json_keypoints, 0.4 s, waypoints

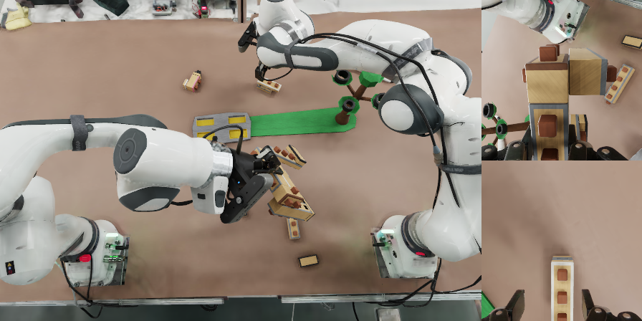R 610 -76 109, 2 3 -100, 89 -46 1, 59. L 104 -51 395, 12 -64 -75, -51 61 -60, 31. Camera -94 18 1032, 35 1 -94, -1 -100 -1
{"right": {"points": [607.3, -79.0, 228.9, 574.9, -57.5, 108.8, 644.6, -93.8, 109.2]}, "left": {"points": [88.9, 26.4, 485.4, 90.6, -35.2, 379.3, 117.0, -66.5, 410.3]}}

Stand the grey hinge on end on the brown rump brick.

{"right": {"points": [614.1, -85.3, 212.1, 579.7, -66.5, 92.1, 648.4, -104.9, 92.2]}, "left": {"points": [88.5, 26.9, 484.9, 98.2, -44.2, 388.2, 108.7, -56.6, 400.5]}}
